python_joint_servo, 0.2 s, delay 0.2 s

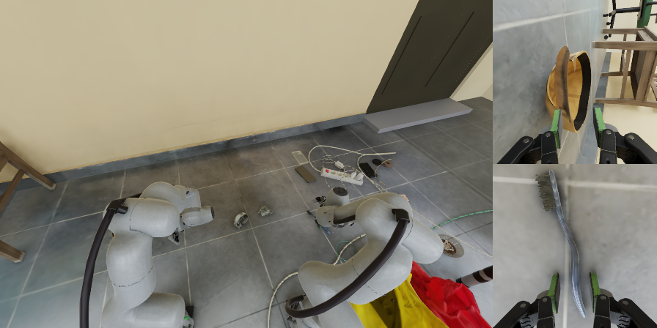R joints -68 27 38 -138 -39 154 -16, 435 -510 14, 0 0 -100, 33 -94 0, 40. L joints -5 24 -6 -136 71 99 109, 414 457 113, -8 95 -29, -3 29 96, 42. Camera -123 -32 1154, 70 -3 -72, -5 -100 -1
right.servo_j([-1.187, 0.468, 0.656, -2.400, -0.681, 2.679, -0.281])
right.gripper.move(0.040)
left.servo_j([-0.088, 0.420, -0.110, -2.379, 1.243, 1.726, 1.904])
left.gripper.move(0.042)

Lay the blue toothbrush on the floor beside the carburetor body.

right.servo_j([-1.184, 0.464, 0.654, -2.403, -0.689, 2.682, -0.272])
right.gripper.move(0.000)
